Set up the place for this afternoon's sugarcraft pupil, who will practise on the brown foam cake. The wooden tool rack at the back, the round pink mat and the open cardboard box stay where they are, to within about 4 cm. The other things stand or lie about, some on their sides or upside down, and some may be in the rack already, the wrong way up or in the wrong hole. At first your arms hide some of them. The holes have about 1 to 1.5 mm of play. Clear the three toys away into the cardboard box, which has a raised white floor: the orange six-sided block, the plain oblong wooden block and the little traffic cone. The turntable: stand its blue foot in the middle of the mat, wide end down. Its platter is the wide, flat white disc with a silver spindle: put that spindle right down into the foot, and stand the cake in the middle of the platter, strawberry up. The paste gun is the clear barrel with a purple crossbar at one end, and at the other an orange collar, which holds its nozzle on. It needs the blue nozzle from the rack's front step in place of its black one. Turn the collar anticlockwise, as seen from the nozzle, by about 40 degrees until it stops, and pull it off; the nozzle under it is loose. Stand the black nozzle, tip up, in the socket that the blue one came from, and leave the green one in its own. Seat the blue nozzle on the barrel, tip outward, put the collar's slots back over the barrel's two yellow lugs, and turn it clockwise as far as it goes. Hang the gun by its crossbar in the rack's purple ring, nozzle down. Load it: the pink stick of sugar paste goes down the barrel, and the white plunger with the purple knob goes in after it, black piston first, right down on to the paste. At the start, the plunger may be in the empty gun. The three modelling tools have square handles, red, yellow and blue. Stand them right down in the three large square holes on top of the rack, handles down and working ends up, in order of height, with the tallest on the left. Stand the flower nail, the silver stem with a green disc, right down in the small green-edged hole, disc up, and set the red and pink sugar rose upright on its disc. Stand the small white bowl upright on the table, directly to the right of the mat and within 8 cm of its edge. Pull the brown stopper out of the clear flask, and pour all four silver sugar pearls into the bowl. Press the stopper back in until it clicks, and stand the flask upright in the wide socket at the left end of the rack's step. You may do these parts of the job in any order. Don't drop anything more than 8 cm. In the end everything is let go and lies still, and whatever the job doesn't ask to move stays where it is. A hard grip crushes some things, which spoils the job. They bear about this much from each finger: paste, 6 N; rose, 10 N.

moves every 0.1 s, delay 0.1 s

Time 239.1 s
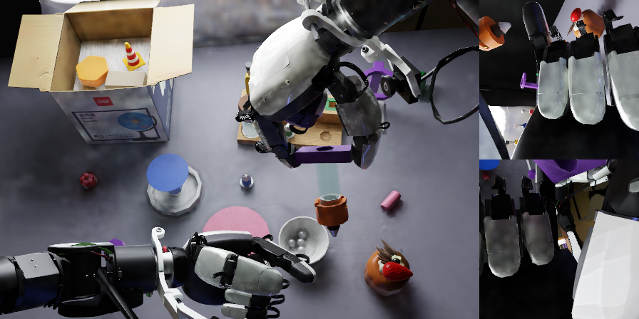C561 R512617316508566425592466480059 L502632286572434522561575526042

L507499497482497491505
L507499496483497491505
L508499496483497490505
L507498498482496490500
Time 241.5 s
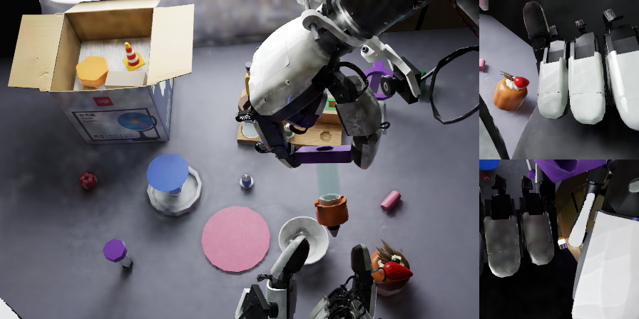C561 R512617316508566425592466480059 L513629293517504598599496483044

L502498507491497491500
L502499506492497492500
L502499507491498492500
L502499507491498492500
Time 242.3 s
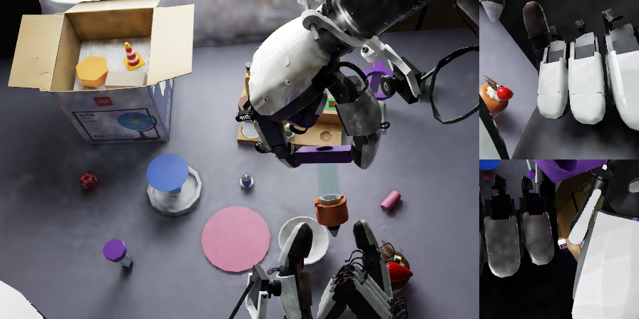C561 R512617316508566425592466480059 L514628298513523596597476492044

hold
hold
L499498506499500501500
L499497510
L498496510499500502500
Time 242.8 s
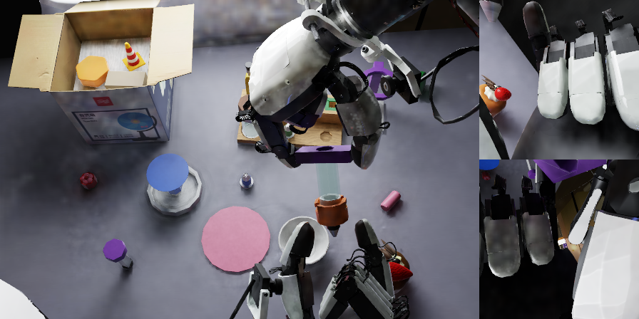C561 R512617316508566425592466480059 L514628298514524596597475493044

L498497508
L499498507499501501500
L499497507
L499497508499500502500
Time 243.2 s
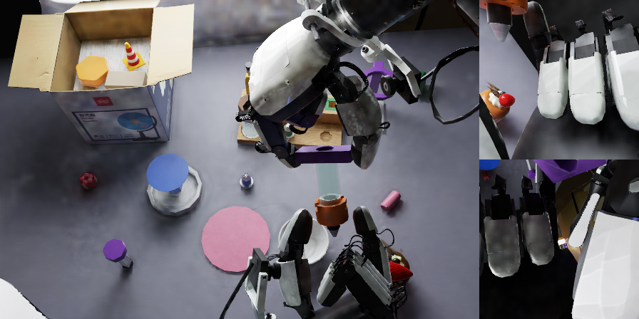C561 R512617316508566425592466480059 L514627302514526596597476493044

L499498505
L499499504
L499499504
L499499503501500500476
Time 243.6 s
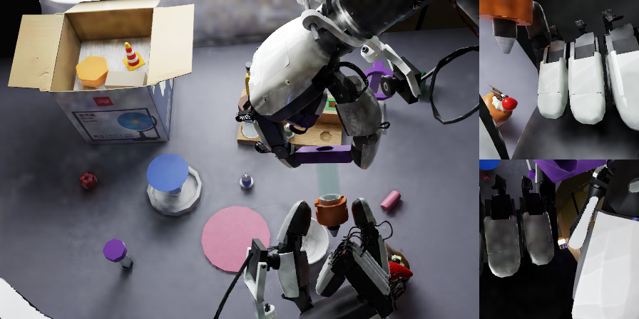C561 R512617316508566425592466480059 L514626304513527595597477493044

L499499502501500500476
L500501501500500500484
L500500501500500501493
L500500501500500501493
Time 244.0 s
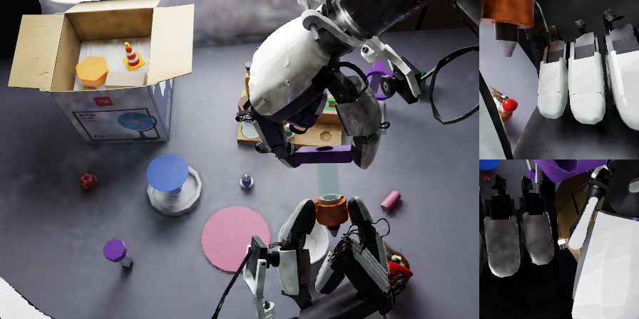C561 R512617316508566425592466480059 L514626304514527595597477493032

L500500500500500500493
hold
hold
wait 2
R499500500500501500520
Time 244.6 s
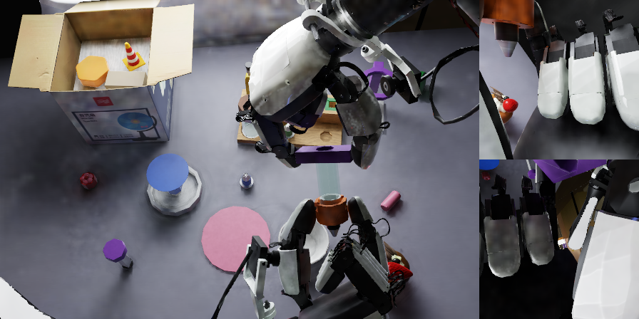C561 R512617316509566425592466480059 L514626304514527595597478493032

R500500500500501500520
R500500500501500500513
R500500500501500500509
R500500499500500500506
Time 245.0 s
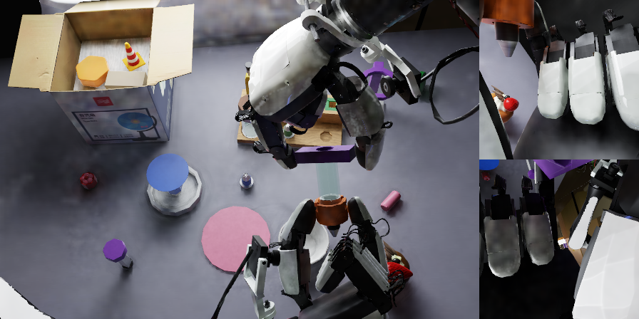C561 R512617316508566425592465480068 L514627304513528595597478493032

R501500500500500500505
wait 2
R498494503
R497487505
R494481507
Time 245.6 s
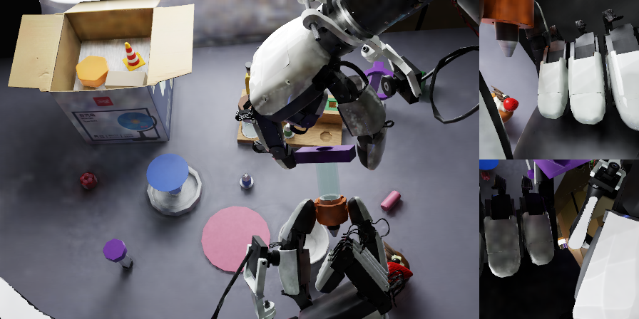C561 R512616316508566425592465480070 L514627304513528595597478493032

R491478508
R493485506
R495493503
R498498500
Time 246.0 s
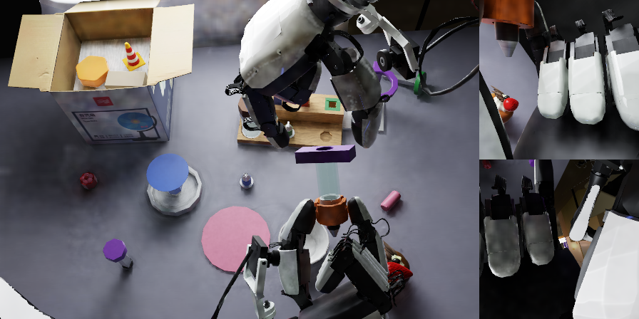C561 R510609319507566425592466479070 L514627304513527595597478493032

hold
hold
R510490500 L498501499504498506490
R521479500 L497503497507497512490
R521478501 L497505498505498510490
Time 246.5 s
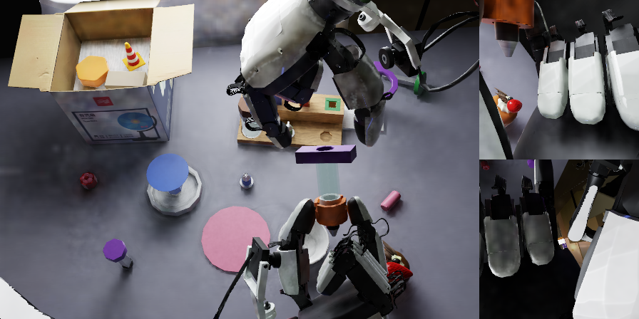C561 R512607318509566425592465481070 L514626304510523597598483494032

R527486501 L497505498505498510490
R534492500 L497504498508497513490
R531496500 L497504499505498510490
R530506500 L498504500505498510490
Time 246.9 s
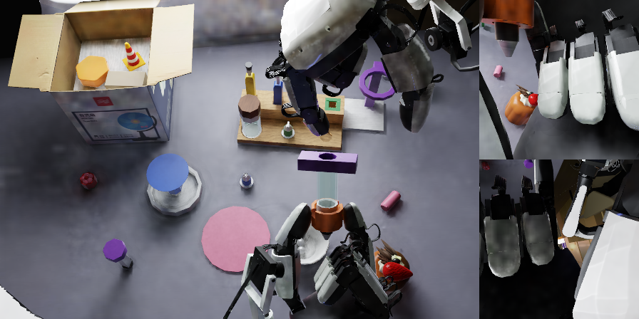C561 R522602318509566425592465480070 L512628303504513599600499496032

R530516500 L497503499508498513490
R526516499 L498503500505498510490
R516510499 L497503501506498511490
R506504499 L497503500509499514490
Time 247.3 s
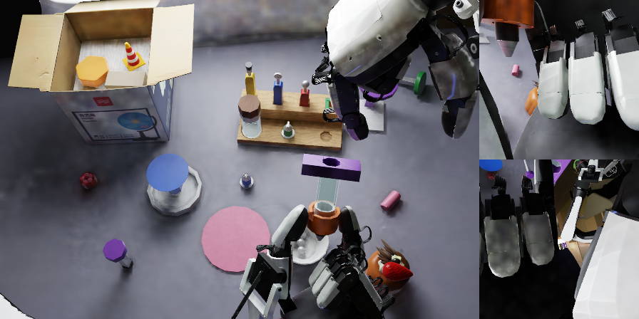C561 R531606318508566425592466479070 L512628303500503600599514500032

L496503501510499516490
L496503502510498516490
L496502502510499516490
L497501502510500515490
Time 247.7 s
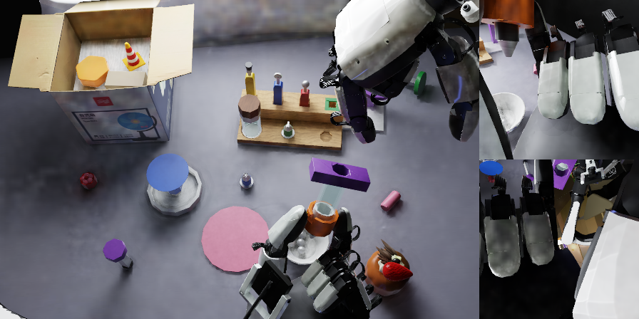C561 R532606318508566425591465480070 L511629302500486599594535505032

L496501503511500515490
L496501504511500515490
L497500505511500516490
L497500506511500515490
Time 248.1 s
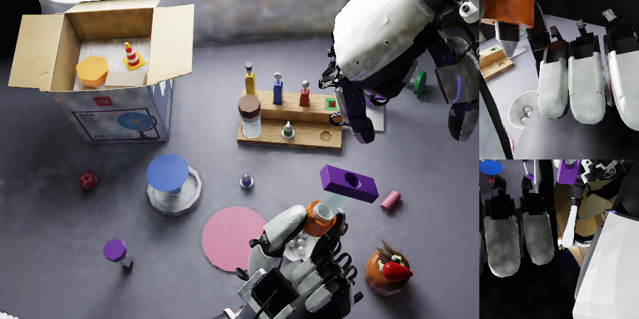C561 R532607318508566425592465480070 L510629303506468595584553512032

L496499506511501514490
L496499505512501515490
L496499507512501515490
L496499508511501514490
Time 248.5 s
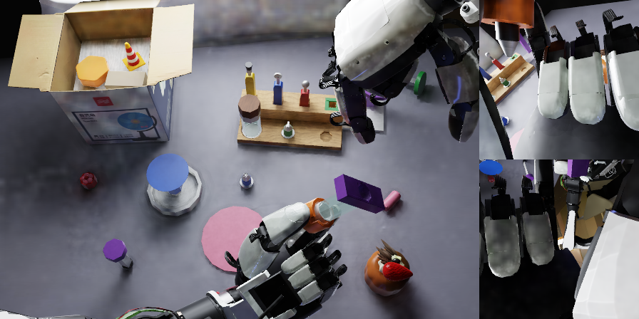C561 R532607318508566425592465480070 L509629304517453587572566522032

L497498508511501514490
L496498509511501514490
L496498509512502514490
L496498509512502514490
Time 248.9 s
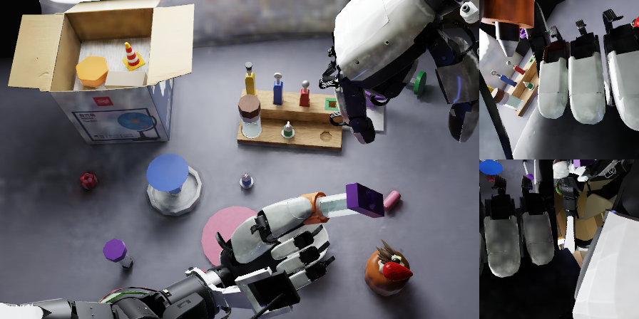C561 R532607318508566425592465480070 L509628305530442576559574533032

L496498510512502514490
L496497511511502514490
L496497512512503514490
L496497512512503513490
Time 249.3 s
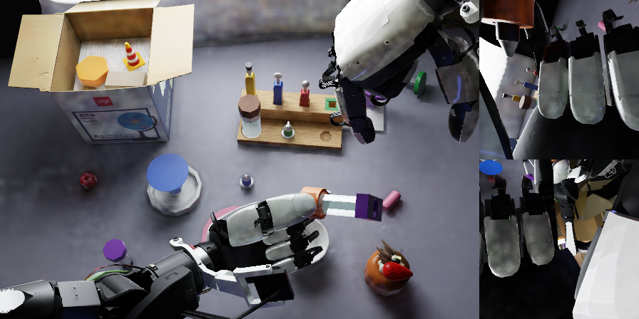C561 R532607318508566425592465480070 L509628307547436561546577545032

L496497512512503513490
L496497513511503512490
L497496513511504512490
L497496514512504512490
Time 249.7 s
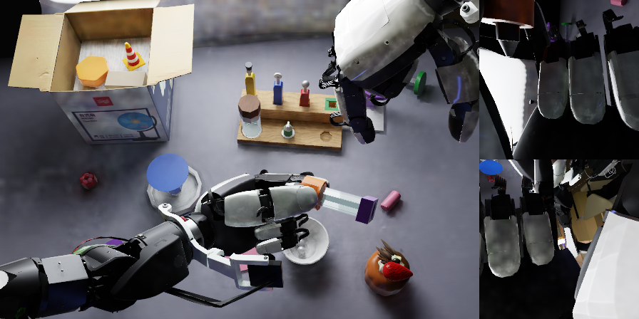C561 R532607318508566425592465480070 L509627310563436544535574557032

L497496514512505512490
L497496514512505511490
L498496515511505511490
L499497514512506511490
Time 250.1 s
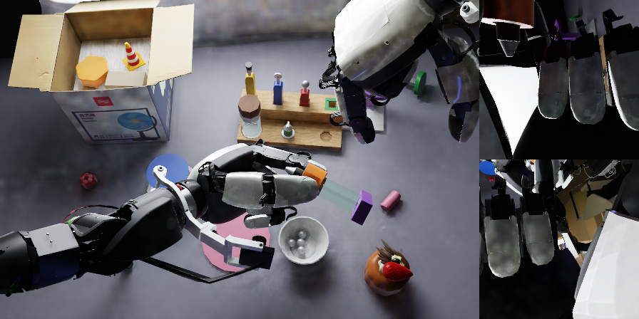C561 R532607318508566425592465480070 L509627314578442524529567569032

L499496515511506510490
L500497514512507510490
L500497515510507509490
L501498513511508510490
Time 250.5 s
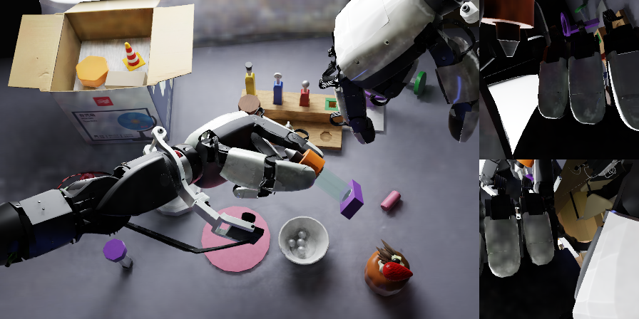C561 R532607318508566425592465480070 L508627318588453504526556578032

L501499513511509510490
L502499513511509510490
L502500513512509510490
L502502512512510510490
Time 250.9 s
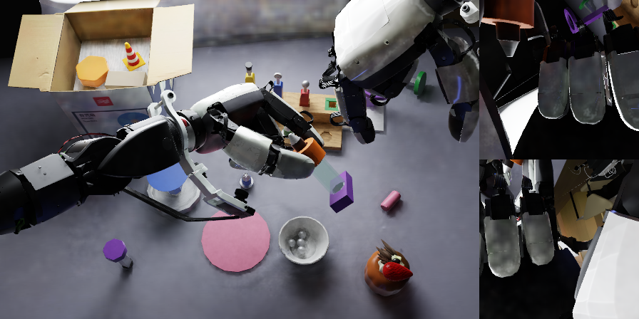C561 R532607318508566425592465480070 L509627323593468484530545584032

L502502511511510509490
L503501512510510507490
L503501511510510506490
L504501511509510506490
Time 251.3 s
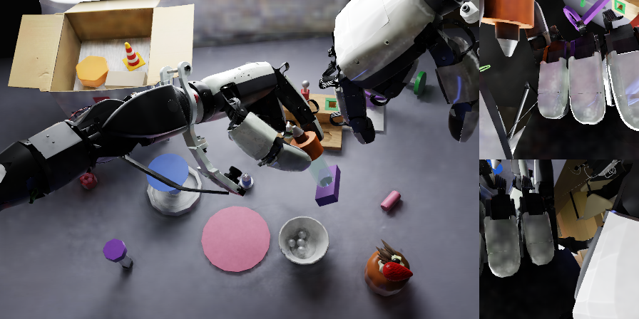C561 R532607318508566425592465480071 L509630327592488464538533586032

L504503509510511506490
L504505508511512506490
L504505507509512505490
L505506507510512505490
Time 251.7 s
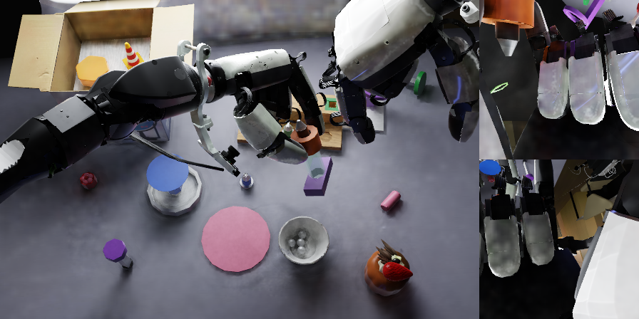C561 R532607318508566425592465480071 L509633330585506448550522584032

L504508506510512505490
L505509505510512505490
L504511504511513505490
L504512503511513504490
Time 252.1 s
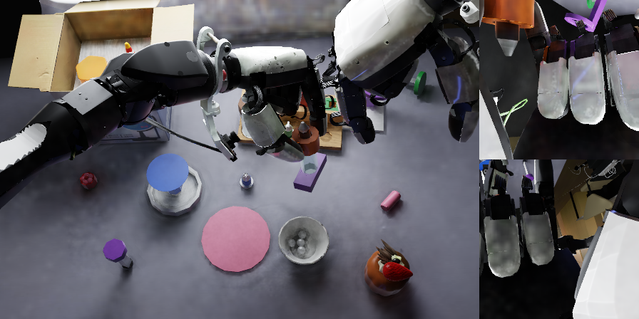C561 R532607318508566425592465480071 L509638333573525436563512577032

L504514501510513504490
L504516501510513504490
L504516500510512503490
L504514499508511502490
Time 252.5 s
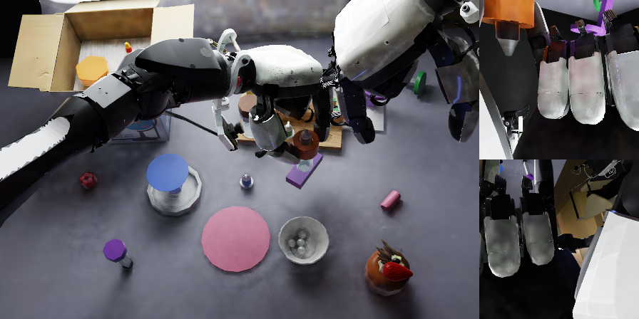C561 R532607318508566425592465480071 L509645335558543430576504565032

L503511498505509501490
L503508498502505500490
L503507498501502499490
L502506498501502499490
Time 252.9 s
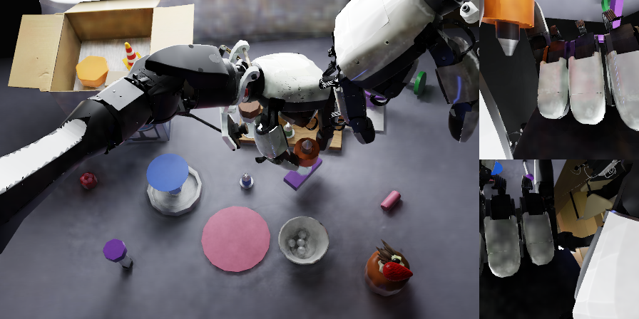C561 R532607318508566425592465480071 L510650335549551429582501557032

L502506498
L502506498500502499490
L502506498
L502502498
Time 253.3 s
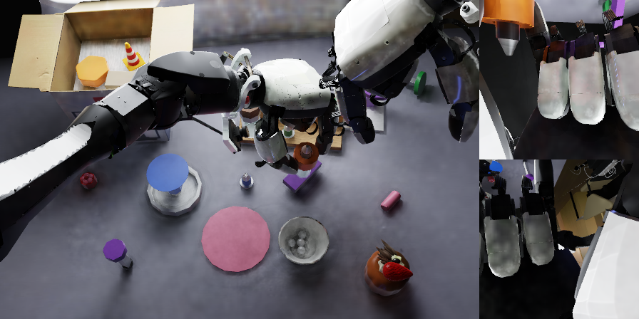C561 R532607318508566425592465480071 L510653335547553429583500555032

L502499499
L502498499
L502498499
L503498498
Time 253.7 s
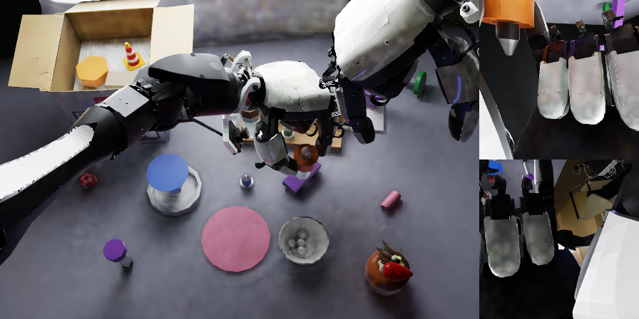C561 R532607318508566425592465480071 L510654335547553429584500555032

L502498498
L502498499
hold
hold
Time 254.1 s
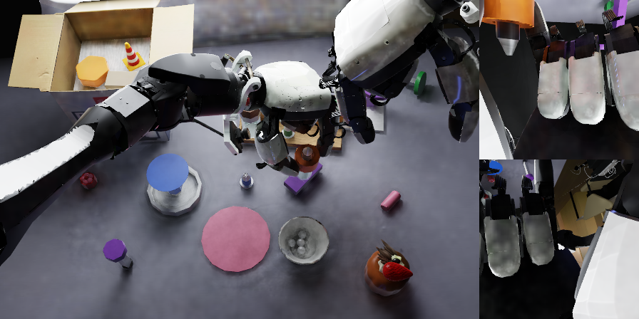C561 R532607318508566425592465480071 L510653334547552429584499555032

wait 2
L501501499498500499490
L502503497497500498490
L502505496496500498490
L502506496496500498490
L501505498
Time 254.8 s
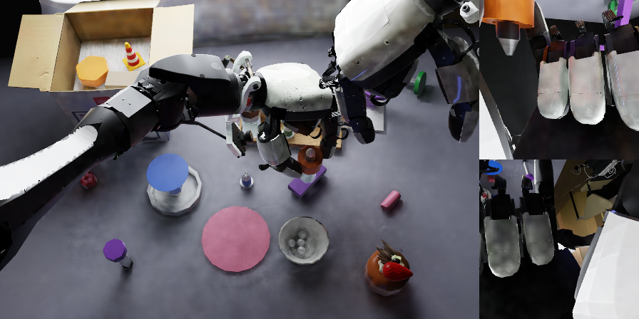C561 R532607318508566425592465480071 L511654333549547426584499555032

L500504500
L500503500
L499502500
hold
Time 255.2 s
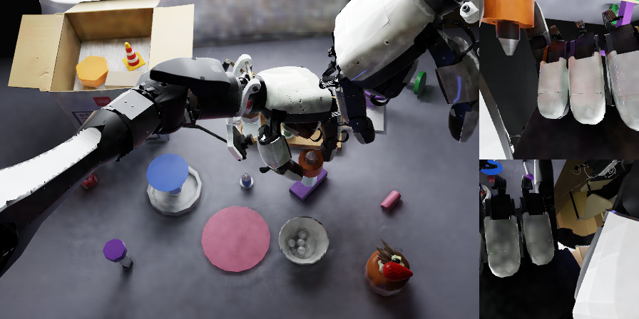C561 R532607318508566425592465480071 L511655333549546426584500555032

hold
hold
R502505505501506505500 L500501500500500501520
R504510510501512510500 L499501500500500501520
R510514514501516512496 L500500500500500500514
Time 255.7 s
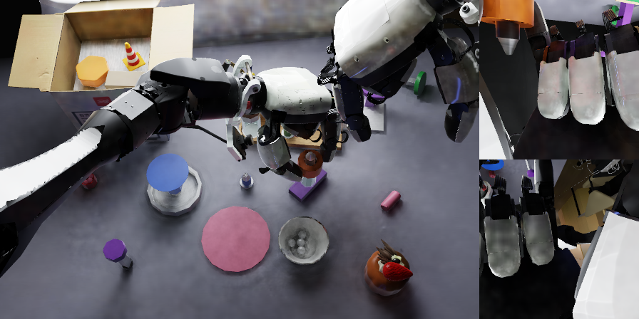C561 R531607319502567426592470476071 L511655333549546426584500555035

R514515515501517511500 L500500500500500500510
R514516516502517510500 L500501500500500500507
R513516516502517510500 L500501500500500500505
R513517517502518508500 L499494501500500500505
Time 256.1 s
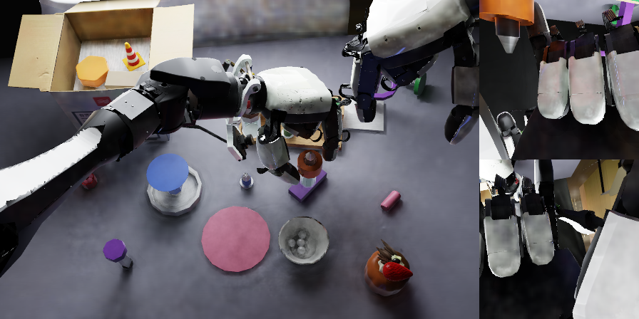C561 R534612324476567430589486456071 L511655333549546426584500555043

R515518518501519507500 L499487502
R514518520502520506494 L499480502
R515519520502520505494 L498476502
R515520521502520504493 L498485501
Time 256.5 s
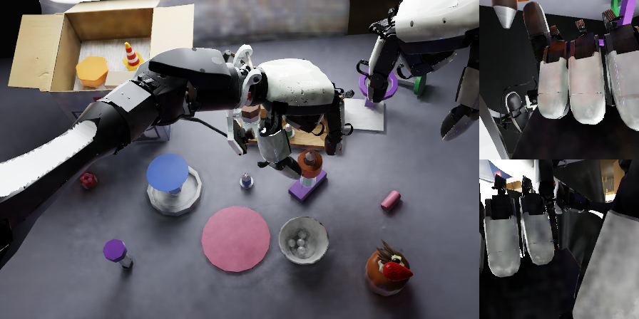C561 R538618332452565441576497435068 L512650333549545425584500555044

R515521521501520503495 L499495501
R515522522501520501494
R515522522502519500500
R514522522502519500494
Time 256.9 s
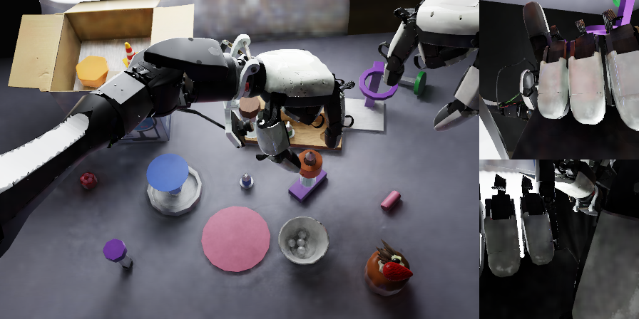C561 R543625340435563458556502417062 L512647334549545426584499555044

R514523522501520500500
R514524522500520498494
R514524522500519498500
R511523522501519498494
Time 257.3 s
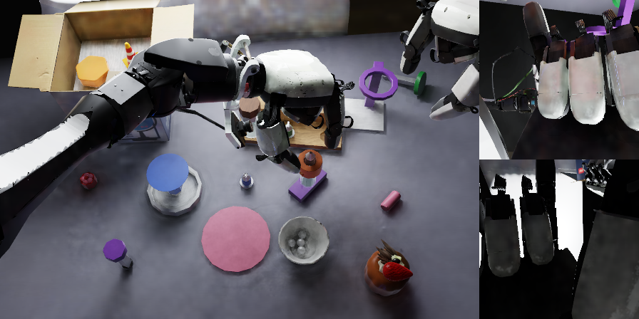C561 R548633349426564478532504405057 L512647334549546426584499555044

R510524522500519498500
R509524521500519498500
R508525521499518498500
R508526520499518498500
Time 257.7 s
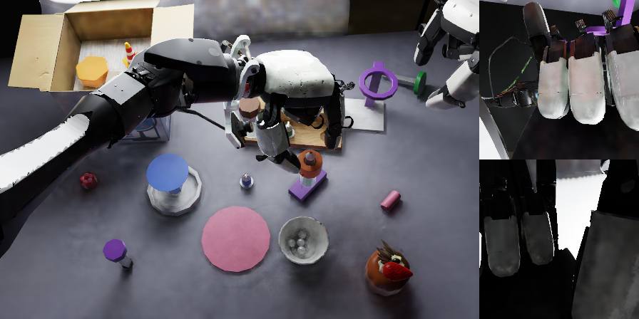C561 R553641358423564498506504400053 L512647334549546426584499555044

R507525521499519498500
R506525521499519498500
R505525520499517497500
R501517512499510498500
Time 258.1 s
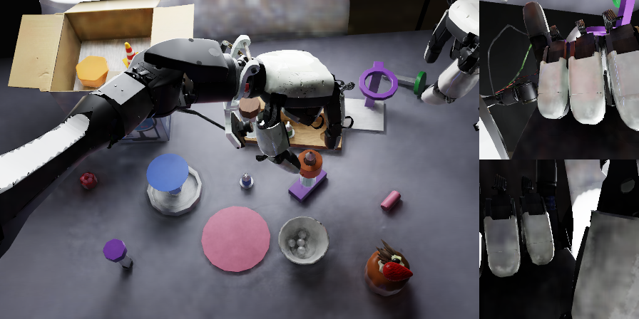C561 R557650366427566517480502402053 L512647334549546426584499555044

R500514510499509498500
R502514511499511499500
R503514511499511498500
R500510507499507498500
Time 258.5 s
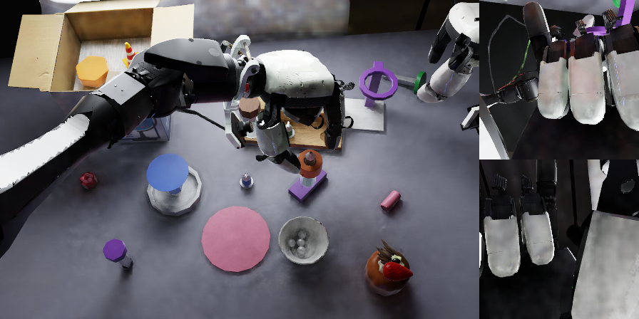C561 R559655370432568527465502406053 L512647334549546426584499555044

R498508506499506499500
R499508506499506500500
R500508506499505499500
R501508505499505499500
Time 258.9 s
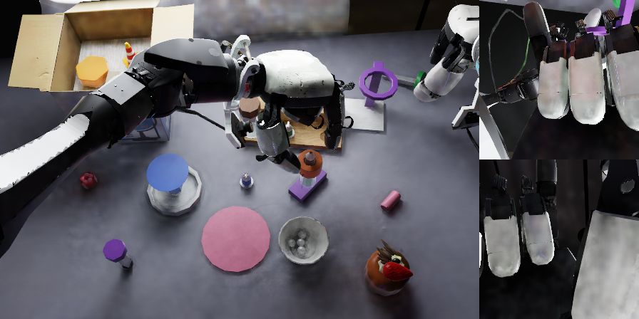C561 R560658372435569532457501410053 L512647334549546426584499555044

R500507505500505499500
R500507505500505499500
R499506504499504499500
R498504503
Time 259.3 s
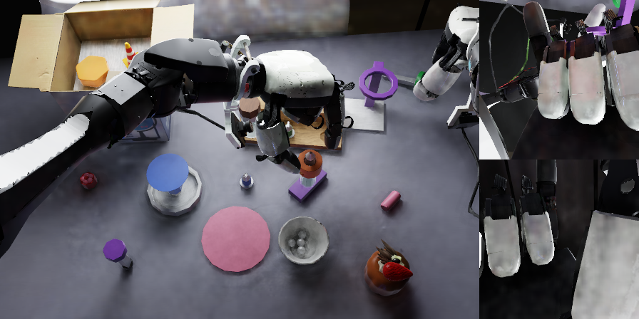C561 R561660374438570535451501413053 L512647334549546426584499555044

R498501502
R498500501
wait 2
R498507501
R496513502
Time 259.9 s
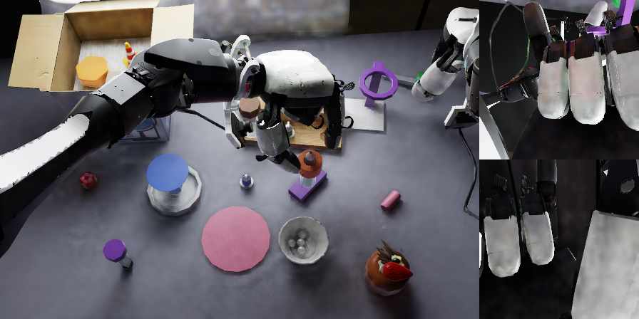C561 R561661374439571536449500414053 L512647334549546426584499555044

R495518502
R493519502
R495512501
R496507500
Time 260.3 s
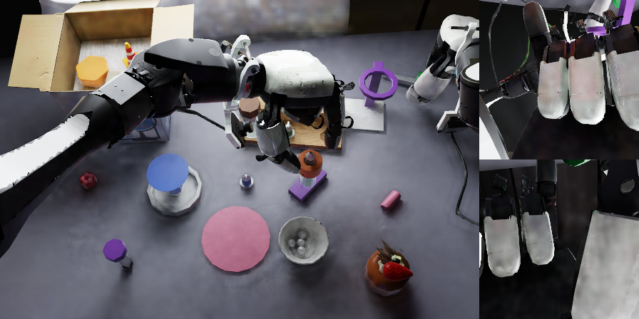C561 R560667375439571537449500414053 L512647334549546426584499555044

R498504501
R500503501500500500475
R500502500500500500475
R500501500500500501483
